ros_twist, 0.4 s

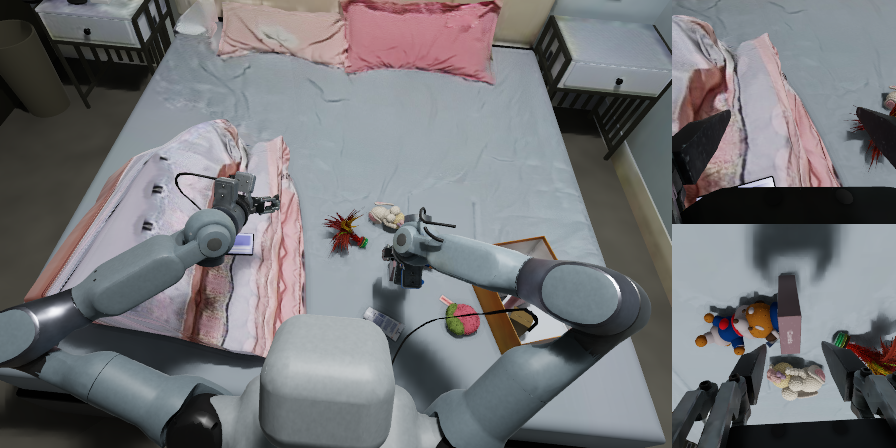R 490 -152 117, 41 2 -91, -4 100 0, 52. L 551 226 286, 82 -8 -57, -11 -99 -1, 101. Camera -95 -9 1115, 56 3 -83, 8 -100 2

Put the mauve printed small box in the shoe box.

right_twist: {linear: {x: 0.013, y: 0.000, z: -0.047}, angular: {x: 0.00, y: 0.00, z: 0.00}}
right_gripper: {position: 0.052}
left_twist: {linear: {x: 0.000, y: 0.000, z: 0.000}, angular: {x: 0.00, y: 0.00, z: 0.00}}
left_gripper: {position: 0.101}
